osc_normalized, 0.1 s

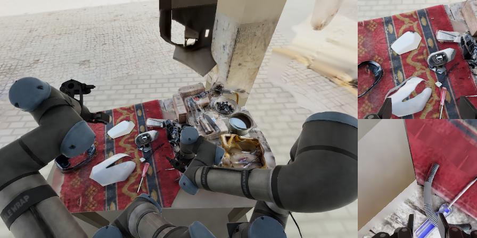R 347 -28 96, 0 1 -100, 66 75 0, 34. L 374 335 474, 46 -1 -89, -1 -100 1, 87. Camera -73 33 1000, 65 -3 -76, -5 -100 0

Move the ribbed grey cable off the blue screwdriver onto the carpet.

[0.000, 0.000, 0.000, 0.002, -0.003, -0.005, 0.22, 0.000, 0.000, 0.000, 0.000, 0.000, 0.000, -1.00]
